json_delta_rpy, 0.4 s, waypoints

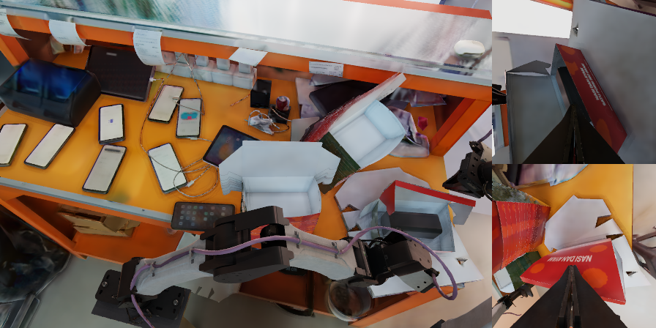R 369 -345 177, 21 37 -90, -19 -89 -41, 0. L 248 -281 83, 65 -58 -49, -38 32 -87, 0. Camera -97 37 812, 54 12 -83, 22 -97 0

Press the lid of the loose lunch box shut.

{"right": {"position": {"x": -64.6, "y": -12.0, "z": -37.2}, "rotation": {"roll": -0.5, "pitch": -1.1, "yaw": 1.4}}, "left": {"position": {"x": -2.1, "y": 4.6, "z": -11.6}, "rotation": {"roll": 2.4, "pitch": 0.8, "yaw": -0.5}}}
